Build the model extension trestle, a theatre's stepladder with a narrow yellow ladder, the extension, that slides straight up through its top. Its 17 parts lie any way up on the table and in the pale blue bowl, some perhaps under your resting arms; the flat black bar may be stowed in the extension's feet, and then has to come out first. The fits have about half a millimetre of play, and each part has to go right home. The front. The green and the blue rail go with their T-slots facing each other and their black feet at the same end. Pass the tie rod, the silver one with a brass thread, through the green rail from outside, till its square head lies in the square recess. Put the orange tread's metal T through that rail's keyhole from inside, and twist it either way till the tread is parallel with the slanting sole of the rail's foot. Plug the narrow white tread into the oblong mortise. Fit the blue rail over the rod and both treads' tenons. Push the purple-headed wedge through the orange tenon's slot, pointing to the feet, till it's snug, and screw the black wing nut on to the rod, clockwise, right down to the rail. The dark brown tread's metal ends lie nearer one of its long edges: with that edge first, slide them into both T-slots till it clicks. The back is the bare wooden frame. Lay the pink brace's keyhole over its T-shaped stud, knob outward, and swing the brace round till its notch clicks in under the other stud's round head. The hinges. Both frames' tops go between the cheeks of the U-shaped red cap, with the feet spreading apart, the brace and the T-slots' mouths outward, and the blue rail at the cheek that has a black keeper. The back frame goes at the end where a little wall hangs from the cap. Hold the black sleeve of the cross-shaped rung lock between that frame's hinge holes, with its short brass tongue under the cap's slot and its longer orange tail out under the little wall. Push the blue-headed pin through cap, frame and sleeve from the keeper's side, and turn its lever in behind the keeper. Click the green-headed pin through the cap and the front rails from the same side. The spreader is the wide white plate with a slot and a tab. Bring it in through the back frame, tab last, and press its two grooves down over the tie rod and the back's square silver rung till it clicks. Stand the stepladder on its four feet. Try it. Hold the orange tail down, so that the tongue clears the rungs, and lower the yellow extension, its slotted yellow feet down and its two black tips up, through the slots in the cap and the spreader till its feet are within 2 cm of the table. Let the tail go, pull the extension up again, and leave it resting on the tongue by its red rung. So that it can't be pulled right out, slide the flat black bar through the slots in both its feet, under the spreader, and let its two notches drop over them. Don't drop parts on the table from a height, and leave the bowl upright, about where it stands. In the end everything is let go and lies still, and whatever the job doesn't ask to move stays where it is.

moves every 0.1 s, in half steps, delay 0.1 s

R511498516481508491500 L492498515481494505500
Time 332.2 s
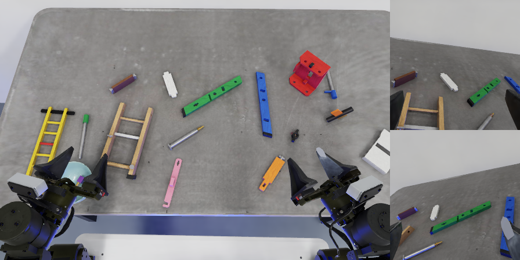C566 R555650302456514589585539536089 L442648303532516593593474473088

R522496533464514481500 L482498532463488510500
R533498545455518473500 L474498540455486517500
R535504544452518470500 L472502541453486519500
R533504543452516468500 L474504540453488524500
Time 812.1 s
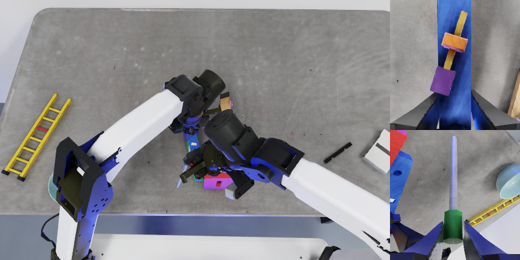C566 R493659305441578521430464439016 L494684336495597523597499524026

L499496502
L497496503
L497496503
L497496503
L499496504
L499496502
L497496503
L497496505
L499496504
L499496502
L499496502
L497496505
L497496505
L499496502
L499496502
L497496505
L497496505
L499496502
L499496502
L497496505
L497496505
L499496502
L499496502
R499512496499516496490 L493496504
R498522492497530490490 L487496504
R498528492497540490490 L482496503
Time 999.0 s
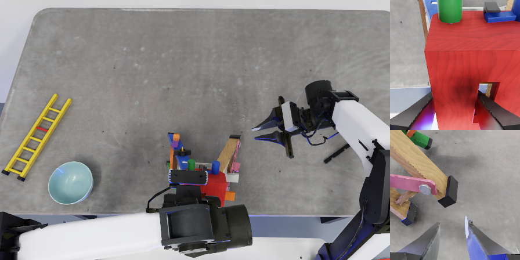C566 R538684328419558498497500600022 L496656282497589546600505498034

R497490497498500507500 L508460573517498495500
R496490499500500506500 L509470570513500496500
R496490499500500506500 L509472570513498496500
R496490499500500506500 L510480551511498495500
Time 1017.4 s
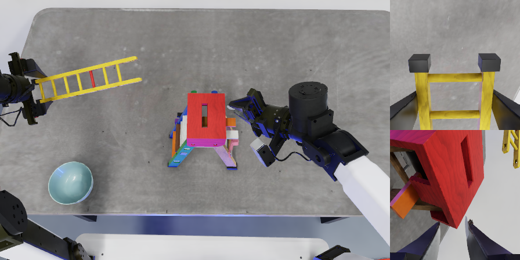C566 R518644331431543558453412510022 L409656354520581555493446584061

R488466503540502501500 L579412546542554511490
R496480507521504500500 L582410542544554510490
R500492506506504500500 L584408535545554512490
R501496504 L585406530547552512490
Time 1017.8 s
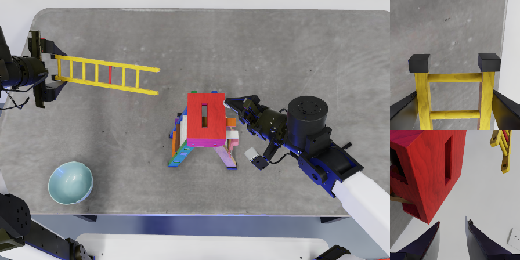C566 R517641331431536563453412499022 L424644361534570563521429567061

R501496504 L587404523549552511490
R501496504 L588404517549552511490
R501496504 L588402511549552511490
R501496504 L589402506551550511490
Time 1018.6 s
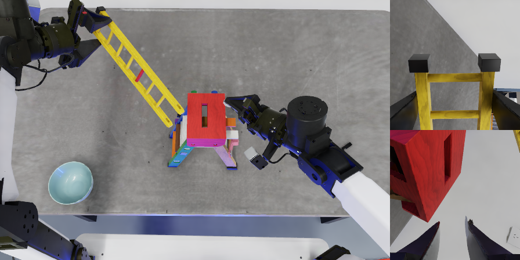C566 R517641331431535564453412499022 L454619363563545563554416507061

L584406475554548508490
L583406469556548507490
L581410463555546505490
L579412457557546505490
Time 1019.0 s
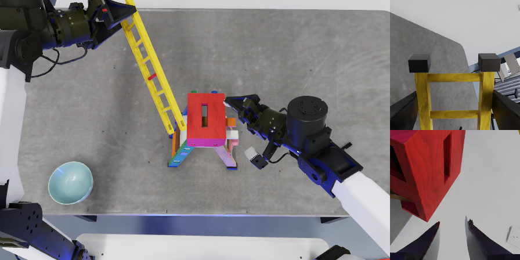C566 R517640331432535564454411499022 L469606359577532555554422468061

L576414452557544505490
L574414446559544502490
L569418441558542500490
L566420438558542500490
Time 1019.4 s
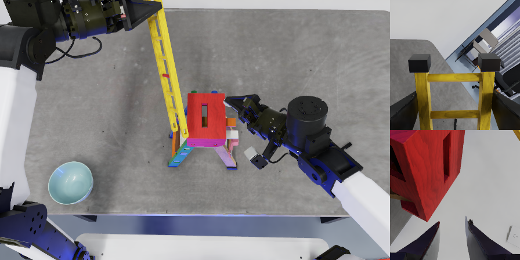C566 R517640331432535564454411499022 L484594351589519541543439434061

L562426433560542500490
L559430428560542498490
L554438427559540496490
L551442423561540496490
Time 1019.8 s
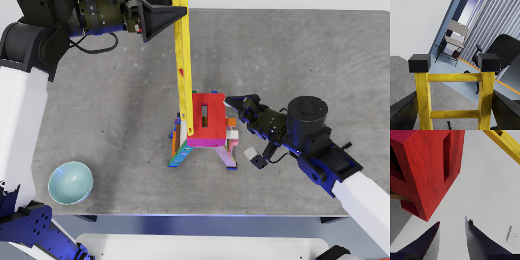C566 R517640331432535564454411499022 L495584340597509523524464410061

L547460423560538494490
L545474423562538491490
L528504444545528492490
L513524463531518493490
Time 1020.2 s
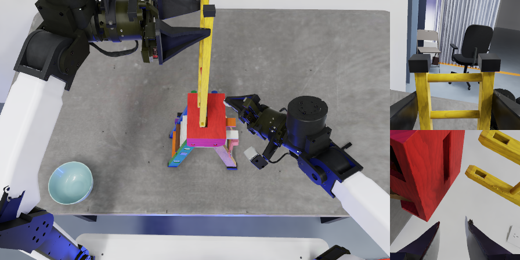C566 R517640331432535564454411499022 L505583329600501504504492400061

L500512479520508497490
L497492482513506496490
L495482483512504497490
L496482485510504497490
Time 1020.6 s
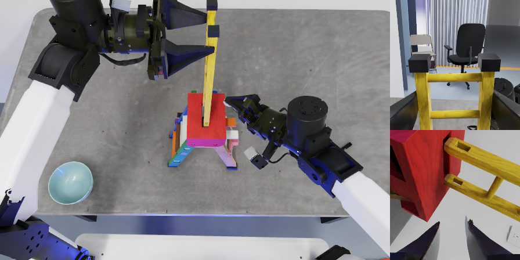C566 R517640331432535564454411499022 L505586328600500502502497400061

L496486487508504498490
L494486487506504498490
L496486487506504498490
L496486487506504498490
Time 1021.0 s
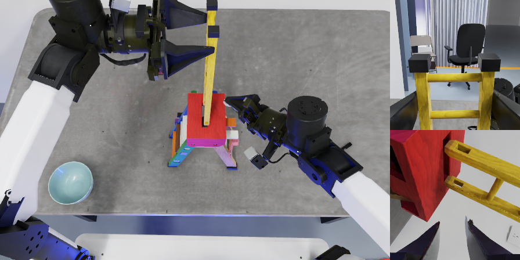C566 R517640331432535564454411499022 L505587328600501502502497400061

L494484487505504496490
L494484487507504496490
L494484487508504498490
L496484487506504498490
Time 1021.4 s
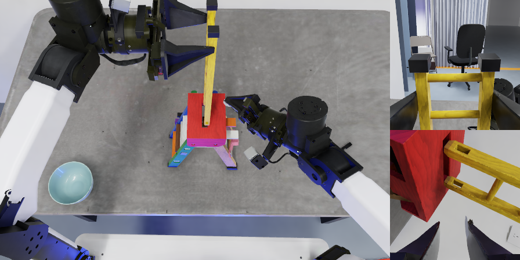C566 R517640331432535564454411499022 L505586328600500502502498400061

L496486487506504498490
L496486487506504498490
L494486487506504498490
L494484487506504498490
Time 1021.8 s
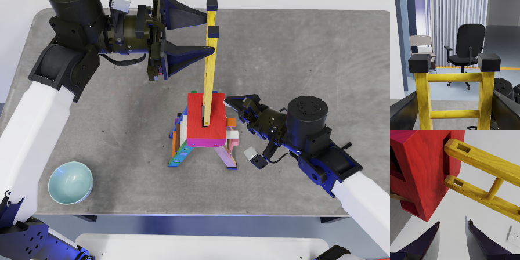C566 R517640331432535564454411499022 L505587328600500502502497400061

L495484489508504498490
L496484487508504498490
L496484487508504498490
L495484489506504498490
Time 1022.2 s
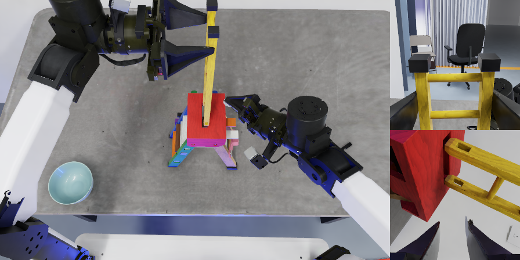C566 R517640331432535564454411499022 L505586328600500502502498400061

L495486489505504496490
L495486489505504496490
L495486489506504498490
L494486487506504498490
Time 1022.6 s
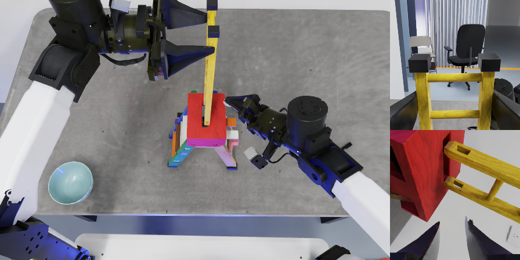C566 R517640331432535564454411499022 L505586328600500502502497400061

L494486487506504498490
L494484487508504498490
L494486487508504498490
L494486487506504498490
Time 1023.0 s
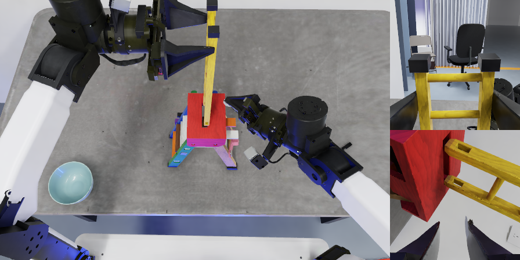C566 R517640331432535564454411499022 L505586328600500502502498400061

L495486489506504498490
L494486487506504498490
L494484487508504498490
L494484487508504498490
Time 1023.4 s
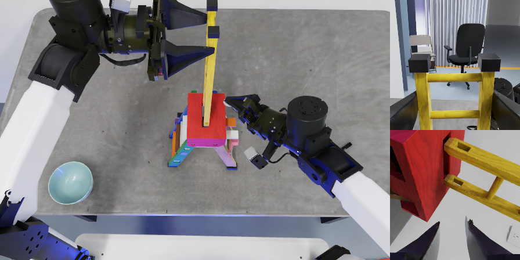C566 R517640331432535564454411499022 L505587328600501502502497400061

L494484487505504496490
L494484487505504496490
L494484487506504498490
L496486487506504498490
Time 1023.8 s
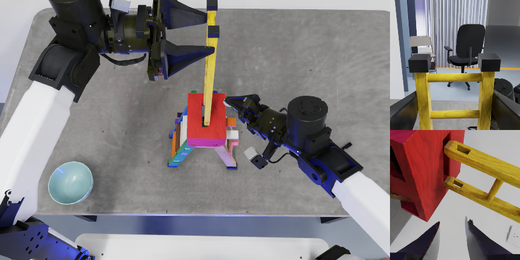C566 R517640331432535564454411499022 L505586328600500502502497400061

L494486487506504498490
L494484487508504498490
L494486487508504498490
L497486488506504498490
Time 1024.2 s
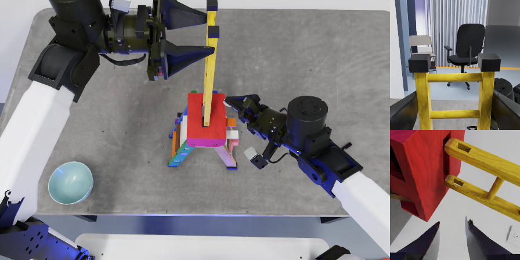C566 R517640331432535564454411499022 L505586328600500502502497400061

L497486488506504498490
L494484487506504498490
L494484487508504498490
L497486488508504498490
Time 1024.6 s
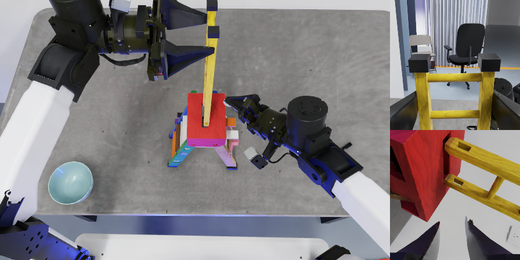C566 R517640331432535564454411499022 L505586328600501502502497400061

L497486488507504496490
L495484489505504496490
L495486489506504498490
L494486487506504498490
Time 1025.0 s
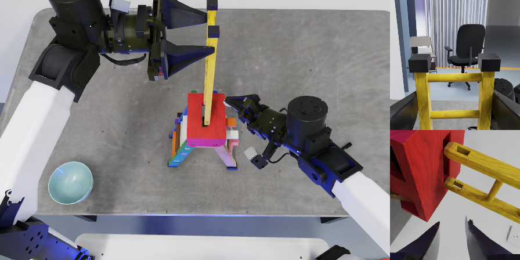C566 R517640331432535564454411499022 L505586328600500501501498400061

L494486487506504498490
L494486487506504498490
L494484487506504498490
L493488483508506498490
